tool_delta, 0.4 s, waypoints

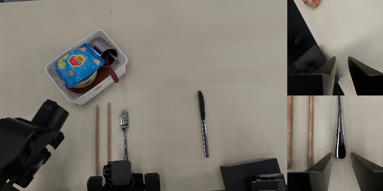R -50 743 -38, 1 92 39, 100 -3 6, 28. L -283 624 -14, -40 90 -17, 43 35 83, 19. Camera 769, 0 96 26, 100 0 0

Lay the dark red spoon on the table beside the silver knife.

R627535407510487485501 L500500500500500500501
